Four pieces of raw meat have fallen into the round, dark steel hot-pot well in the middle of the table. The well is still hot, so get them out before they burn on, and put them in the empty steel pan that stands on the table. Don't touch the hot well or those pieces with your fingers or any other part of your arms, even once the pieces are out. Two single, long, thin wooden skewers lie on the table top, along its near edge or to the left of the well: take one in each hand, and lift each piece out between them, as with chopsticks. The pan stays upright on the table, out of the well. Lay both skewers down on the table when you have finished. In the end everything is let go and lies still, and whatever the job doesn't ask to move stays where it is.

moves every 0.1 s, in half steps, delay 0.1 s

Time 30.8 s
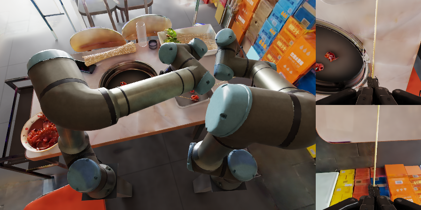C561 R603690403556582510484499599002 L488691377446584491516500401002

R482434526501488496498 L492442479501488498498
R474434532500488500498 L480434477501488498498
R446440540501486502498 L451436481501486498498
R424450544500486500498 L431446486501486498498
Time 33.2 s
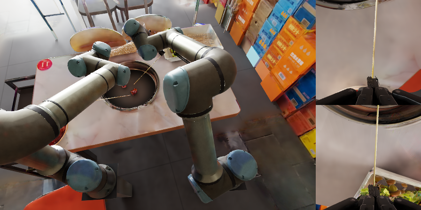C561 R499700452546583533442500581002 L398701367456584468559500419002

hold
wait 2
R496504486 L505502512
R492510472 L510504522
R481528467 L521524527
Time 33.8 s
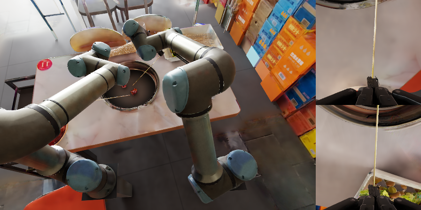C561 R498701451546583533442500581002 L398701368456584468559500419002

R471540471 L530538526
R475546480 L526548518
R483544487 L516544509
R496528493 L505526506
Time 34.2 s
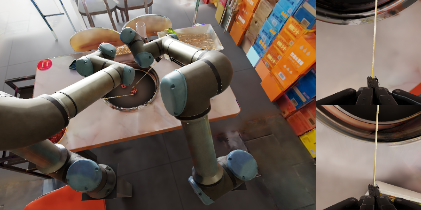C561 R494708446546583533442500581002 L402708373455584468559500419002

R500514492 L500510506
R503502489 L495498509
R505494489 L493494510
R505492491 L493494508
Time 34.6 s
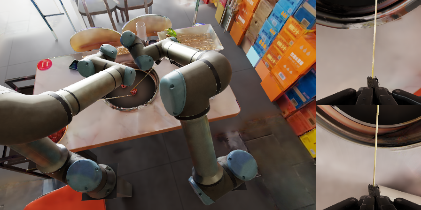C561 R494710444546583533442500581002 L402710374456584468559500419002

R504496493 L496496507
hold
hold
hold
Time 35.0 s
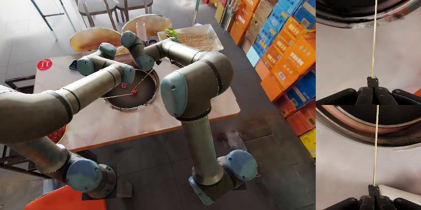C561 R495710443546583533442500581002 L401709375456584468559500419002

hold
hold
R502498499 L498500501
hold
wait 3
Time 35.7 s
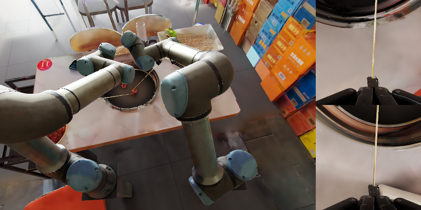C561 R495709443546583533442500581002 L401709375456584468559500419002

R502502499 L499500504
R503502497 L499500504
R503500497 L497500503
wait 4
R498500506 L506500493
R496500513 L510500488
R500502521 L523502486
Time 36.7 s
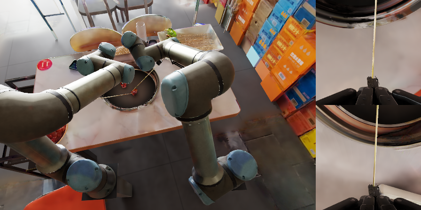C561 R495709443546583533442500581002 L401709375455584468559500419002

R506506523 L529502488
R515506519 L533502495
R519504514 L527502502
R518502503 L515502507
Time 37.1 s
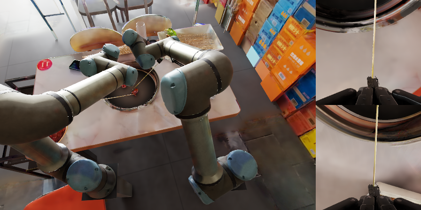C561 R497710447546583533442500581002 L405709374455584468559501419002

R513502498 L506502508
R509498492 L500500508
R509498492 L495498509
R505498491 L496498507
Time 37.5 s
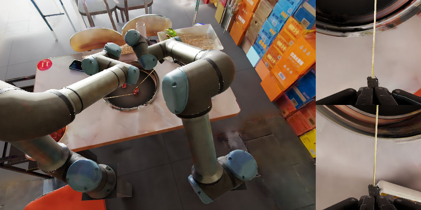C561 R499710446546583533442500581002 L407710376456584468559500419002

R504500495 L494500507
R501500496 L497500503
hold
hold
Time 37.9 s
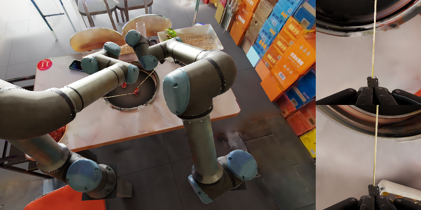C561 R500710445546583533442500581002 L406710377456584468559500419002

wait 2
R500498500 L500496500
R500494500 L500492500
R501482498 L500480500
R500470500 L501472502
R506456500 L508460500
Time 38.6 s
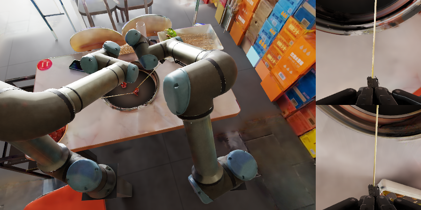C561 R500708445546583533442500581002 L406707377456584468559500419002

R515450498 L517452499
R535442494 L535444494
R548440492 L551440490
R570438488 L573440486
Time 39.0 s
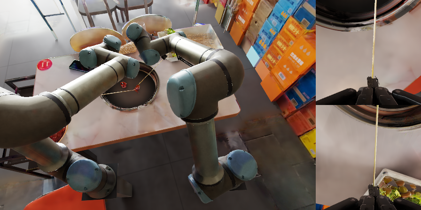C561 R504699444546583533442500581002 L410698376455584468559501419002

R584438485 L586440484
R599438482 L599440482
R604440481 L604440479
R608442480 L609442478
